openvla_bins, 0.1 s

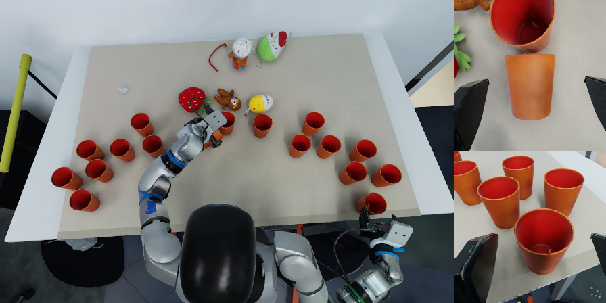R 445 184 753, 26 -70 66, 96 26 -10, 82. L -52 -65 859, 28 -12 95, 61 79 -8, 81. Camera 872, 0 -38 -93

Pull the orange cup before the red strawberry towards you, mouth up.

128 128 128 128 128 128 255 130 127 129 128 124 128 255
